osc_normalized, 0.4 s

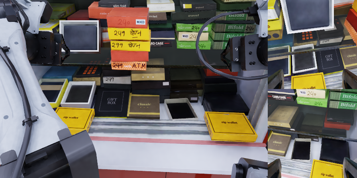R 188 -202 320, 87 21 -44, 24 -97 2, 77. L 188 246 312, 88 -11 -46, -11 -99 3, 72. Camera -277 -4 504, 85 9 -53, 10 -99 0

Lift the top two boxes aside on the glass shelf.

[0.019, 0.331, 0.057, 0.058, -0.166, 0.229, -0.56, 0.015, -0.180, 0.069, -0.042, -0.180, -0.208, -0.45]
